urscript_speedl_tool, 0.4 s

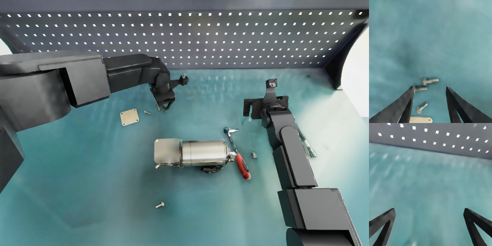R 289 503 395, 8 52 85, 99 -14 -1, 99. L -84 535 407, 1 100 0, 45 0 -89, 46. Base. Camera 578, 0 86 51, 100 0 0

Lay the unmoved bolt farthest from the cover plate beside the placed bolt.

speedl(in_tool([0.000, 0.000, 0.000, 0.00, 0.00, 0.00]), a=5) # right
rq_move(1) # right
speedl(in_tool([0.003, 0.005, 0.037, 0.00, 0.01, 0.01]), a=5) # left
rq_move(139) # left
set_base([0.000, 0.000, 0.000])
